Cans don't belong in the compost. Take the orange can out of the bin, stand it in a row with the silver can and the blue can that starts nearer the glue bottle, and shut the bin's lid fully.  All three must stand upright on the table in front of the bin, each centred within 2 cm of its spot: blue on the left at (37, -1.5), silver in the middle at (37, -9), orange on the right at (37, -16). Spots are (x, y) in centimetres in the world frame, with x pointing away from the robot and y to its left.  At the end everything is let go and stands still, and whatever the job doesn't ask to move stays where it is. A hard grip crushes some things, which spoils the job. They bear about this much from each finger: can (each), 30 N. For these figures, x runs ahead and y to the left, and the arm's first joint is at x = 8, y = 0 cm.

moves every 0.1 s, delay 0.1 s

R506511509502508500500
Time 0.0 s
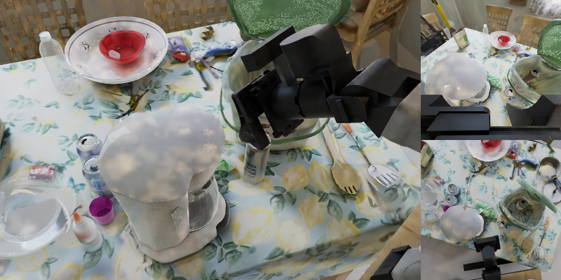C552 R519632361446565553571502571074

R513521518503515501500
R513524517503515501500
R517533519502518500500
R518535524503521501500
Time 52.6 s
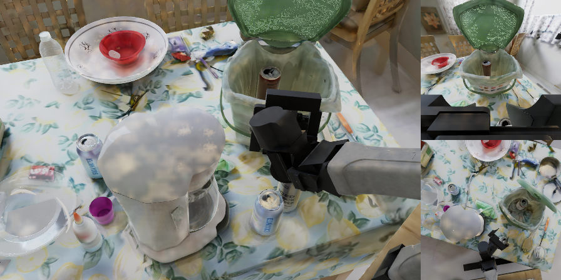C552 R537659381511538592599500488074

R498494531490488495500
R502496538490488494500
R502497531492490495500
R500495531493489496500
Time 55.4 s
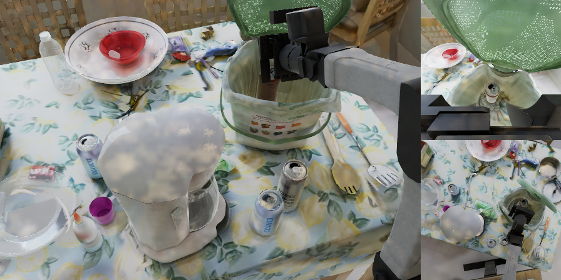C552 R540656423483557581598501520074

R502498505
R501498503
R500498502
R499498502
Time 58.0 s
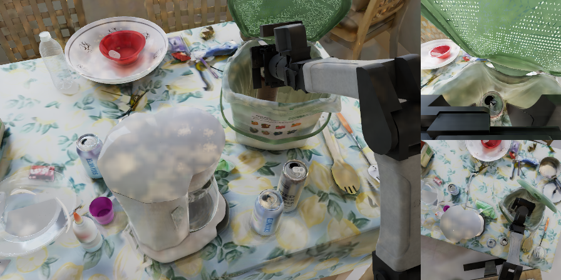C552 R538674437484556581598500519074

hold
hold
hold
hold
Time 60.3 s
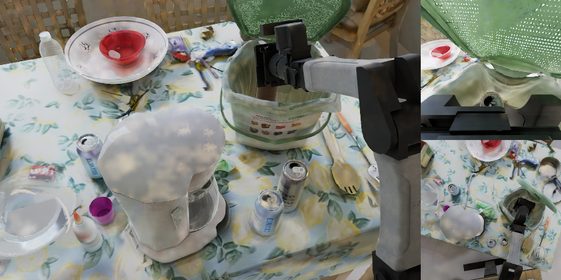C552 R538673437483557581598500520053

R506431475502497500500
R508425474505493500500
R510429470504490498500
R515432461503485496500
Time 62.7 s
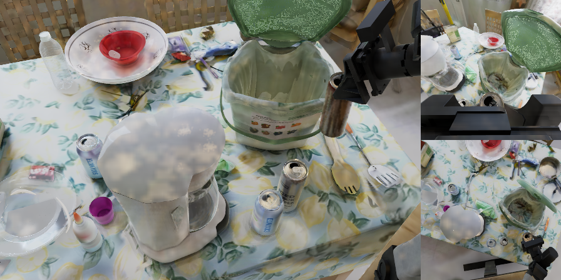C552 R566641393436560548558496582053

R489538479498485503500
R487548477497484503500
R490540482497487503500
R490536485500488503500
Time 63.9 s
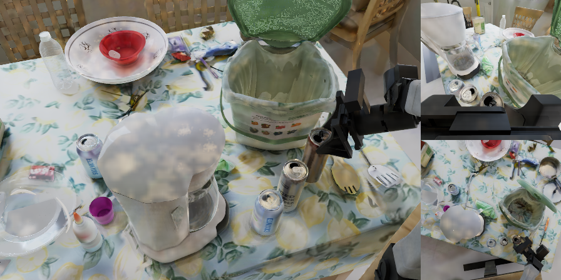C552 R560673382420555525531501595053

R494516495502497501500
R494516494501498501500
R494516492
R494513492
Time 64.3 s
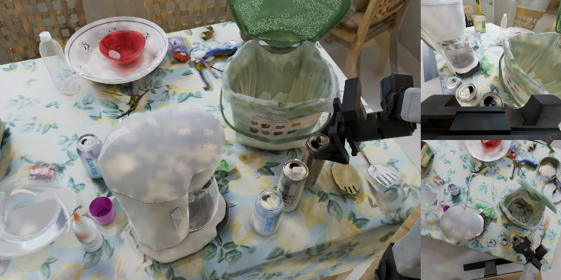C552 R560678382420554525530499596053

R494512492
R494512492
R494513491
R495513490
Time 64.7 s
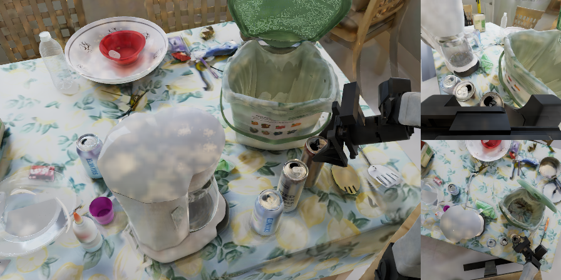C552 R560680383420554526530498595054

R495509490498498501500
R495506490
R494504490
R494504490
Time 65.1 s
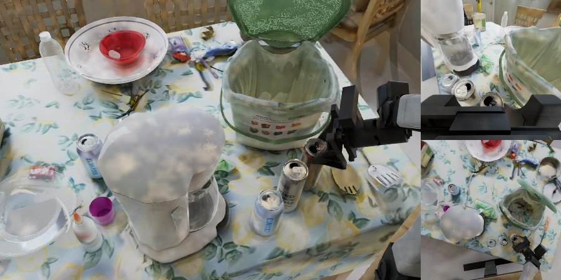C552 R560682383420554526529498596054

R494504490
R495503491
R496501494
R497499497
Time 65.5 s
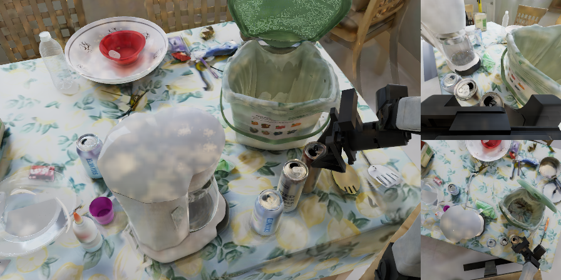C552 R559683381419553525529500596054

R498500497
R499500498
hold
hold
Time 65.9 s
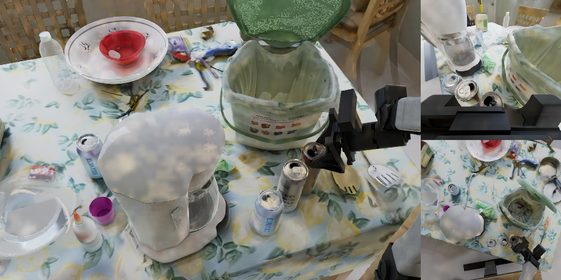C552 R558683381419553524528500596054

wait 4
R500500499499501500515
R501500499499501500515
R501499499499501500511
R502497503
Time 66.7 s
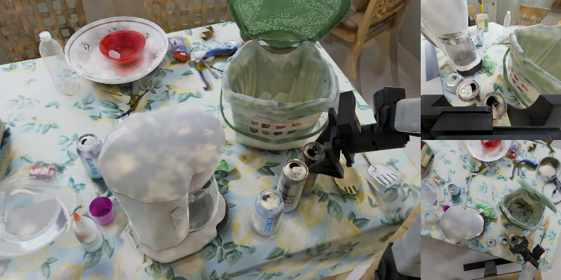C552 R558684380418553523528500596070

R502497503
R502497503
R502497503
R504490502
R507482502
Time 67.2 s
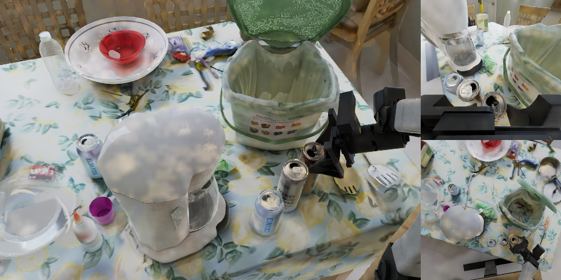C552 R558684379418553523528501596069

R508476501
R510473502
R511464502502500499500
R511457502503499498500
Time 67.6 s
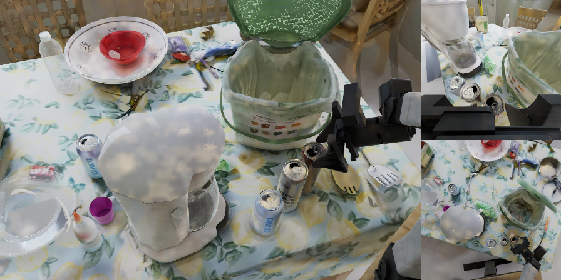C552 R559677380419553524528501596069

R508446514508498494500
R506441525513498490500
R503441534516498486500
R501444536517499483500
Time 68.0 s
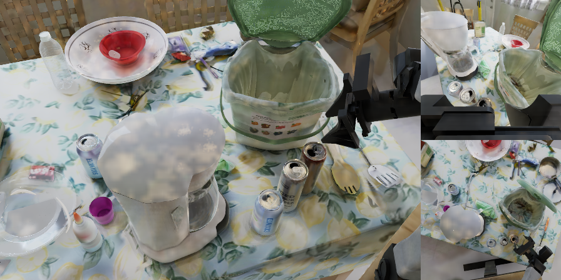C552 R562659387421554529528489595069

R497447536516501481500
R498448537516504481500
R499447539516507481500
R499447541516509481500
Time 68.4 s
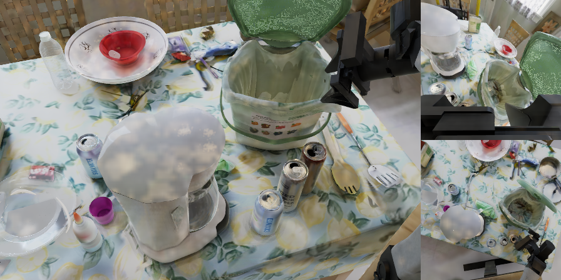C552 R559640399430559540522464591069

R498449543516510482500
R497455546515511482500
R497466549513511482500
R497474551512512482500
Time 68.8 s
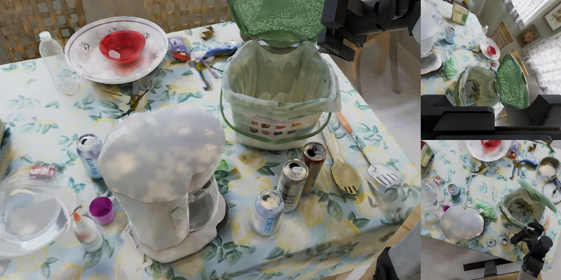C552 R554616411441556558519440577069

R497481551512512481500
R497484551512512480500
R498495551511511480500
R500506548508511481500
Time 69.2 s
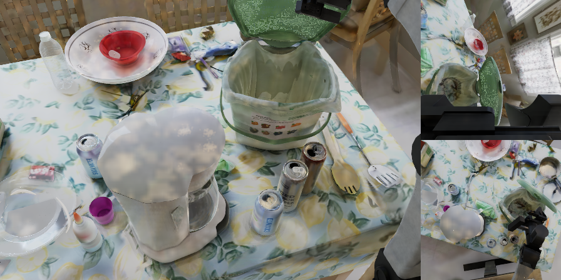C552 R549604426454552572515425564069

R503515542506510483500
R504516533504507486500
R504516528503505489500
R503512526504503492500
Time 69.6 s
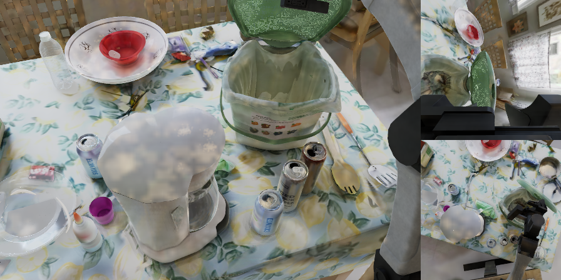C552 R549606435467554577510421560069

R501511525505502494500
R499511522504501495500
R498514522503501495500
R498518521501501495500
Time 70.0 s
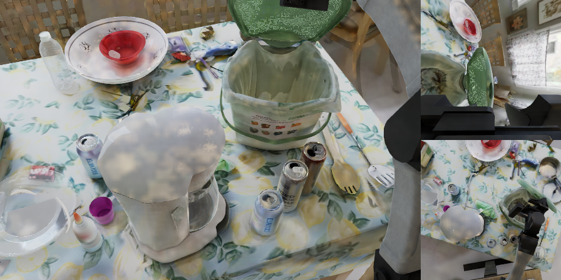C552 R550606438470552580509418557069

R498522521501500496500
R498521520501500496500
R498519520501500496500
R498519518501500496500
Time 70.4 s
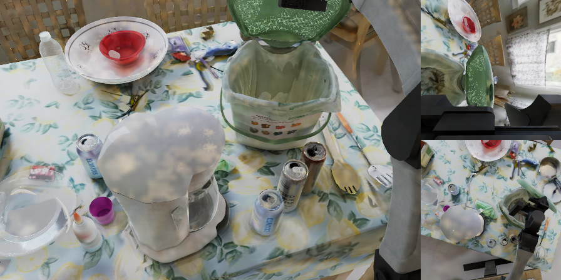C552 R550608440471552580509418556069

R499521517500500496500
R499520515500500496500
R499520514499500496500
R499521513499500496500
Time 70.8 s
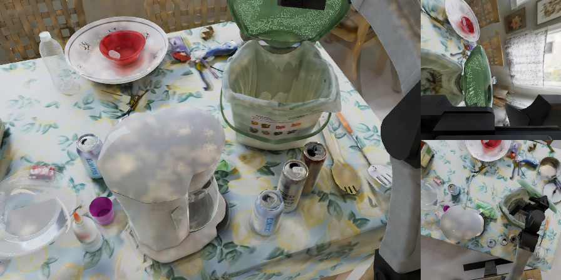C552 R549607441471551581509417555069

R499520513498500496500
R500520511498500497500
R500515508
R500503503
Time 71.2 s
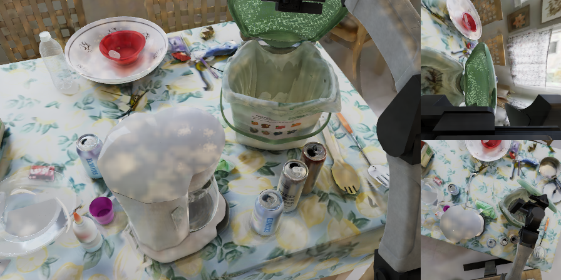C552 R549613444472553580506418557069

R501494501
R501493500
R501494499
R500494499
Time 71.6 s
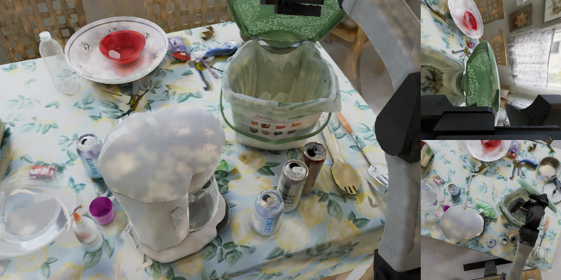C552 R549614445473554580505418557069

R501495499
R501495498
R501496498
R500496498
R500496498
R500496498
R500496499
R500496499
R500496499
R500496499
R500496499
R500496499
R500497499
hold
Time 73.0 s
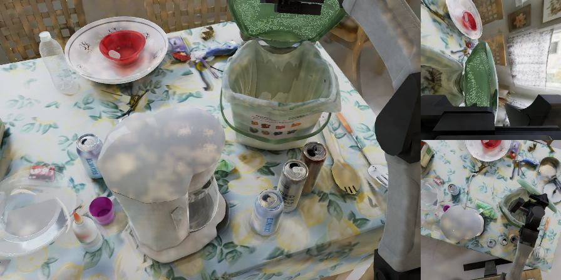C552 R549613445473553580506417556069

hold
hold
R499504487
R497507475501500499500
R496513463
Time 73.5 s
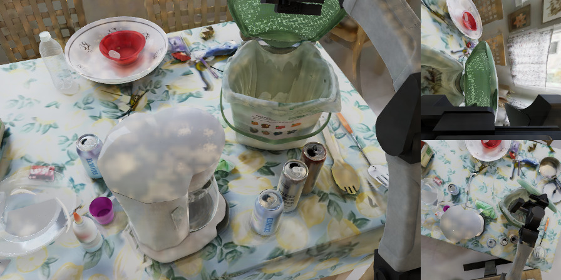C552 R549614443473554580505418557069

R492511461505499500500
R492508472506500501500
R493514476508500501500
R494518477510501502500
